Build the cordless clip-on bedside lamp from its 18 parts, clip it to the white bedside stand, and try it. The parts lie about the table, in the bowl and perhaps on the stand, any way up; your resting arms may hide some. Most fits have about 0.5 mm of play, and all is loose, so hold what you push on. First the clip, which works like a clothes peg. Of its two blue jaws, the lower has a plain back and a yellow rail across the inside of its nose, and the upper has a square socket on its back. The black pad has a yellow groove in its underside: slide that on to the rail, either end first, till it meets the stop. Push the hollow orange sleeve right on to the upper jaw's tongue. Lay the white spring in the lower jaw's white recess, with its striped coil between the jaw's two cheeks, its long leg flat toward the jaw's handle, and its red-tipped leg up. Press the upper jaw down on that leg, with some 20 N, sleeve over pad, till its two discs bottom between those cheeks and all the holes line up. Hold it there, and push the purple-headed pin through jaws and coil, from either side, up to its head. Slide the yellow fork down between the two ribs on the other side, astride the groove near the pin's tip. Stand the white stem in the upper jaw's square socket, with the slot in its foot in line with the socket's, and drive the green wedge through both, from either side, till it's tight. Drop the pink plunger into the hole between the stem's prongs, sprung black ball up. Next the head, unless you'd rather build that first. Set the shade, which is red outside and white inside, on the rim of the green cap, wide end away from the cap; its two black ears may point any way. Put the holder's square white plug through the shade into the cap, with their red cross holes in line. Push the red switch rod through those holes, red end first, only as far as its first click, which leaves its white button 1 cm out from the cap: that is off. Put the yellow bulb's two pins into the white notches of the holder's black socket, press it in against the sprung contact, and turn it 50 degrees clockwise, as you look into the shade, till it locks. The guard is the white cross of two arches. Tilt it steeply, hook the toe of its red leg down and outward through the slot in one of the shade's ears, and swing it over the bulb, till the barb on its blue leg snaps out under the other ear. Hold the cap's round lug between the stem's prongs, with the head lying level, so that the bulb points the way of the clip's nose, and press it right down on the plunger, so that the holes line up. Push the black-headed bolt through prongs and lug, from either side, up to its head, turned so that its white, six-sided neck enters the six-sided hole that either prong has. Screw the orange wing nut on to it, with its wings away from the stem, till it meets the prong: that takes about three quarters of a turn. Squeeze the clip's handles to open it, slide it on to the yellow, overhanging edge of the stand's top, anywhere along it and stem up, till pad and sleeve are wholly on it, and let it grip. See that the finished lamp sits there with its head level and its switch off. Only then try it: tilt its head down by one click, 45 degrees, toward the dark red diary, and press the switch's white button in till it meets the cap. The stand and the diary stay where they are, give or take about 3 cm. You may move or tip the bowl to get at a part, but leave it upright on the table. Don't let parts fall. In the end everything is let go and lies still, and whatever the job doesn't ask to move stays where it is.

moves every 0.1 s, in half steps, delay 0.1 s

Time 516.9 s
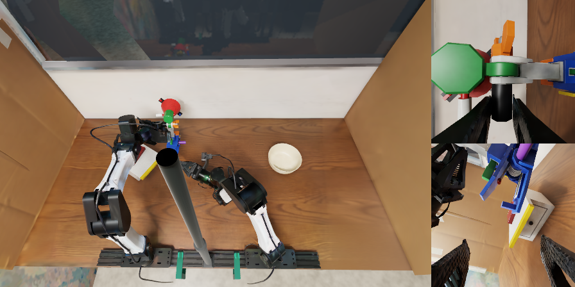C556 R453717365416497554510597521075 L437689402544543579500588452020

R486480550454546532500 L504526501493502499490
R503500569472538519500 L504514501
R507500555486524512500 L504504498
R504500537494514508500 L504502498
R498504524496508505500 L504502498
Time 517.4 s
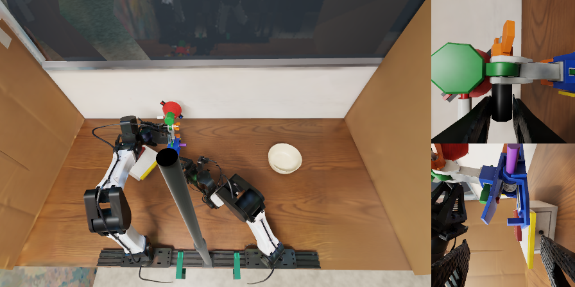C556 R453716371429501570501600500075 L437692402545545577500586449020

R495506519497506503500
R492506517
R492506517
R493510512
R495516506
